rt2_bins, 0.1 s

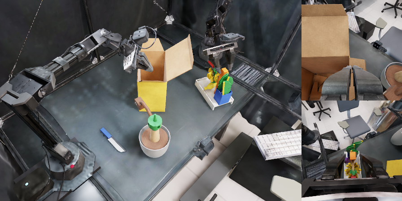R -198 -256 193, -67 31 -67, 42 91 -1, 45. L -32 40 287, -55 -51 -66, -68 73 0, 0. Camera -510 512 918, 45 -44 -78, -71 -71 0

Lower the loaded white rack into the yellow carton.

0 128 128 127 128 128 128 70 128 128 128 128 128 128 255
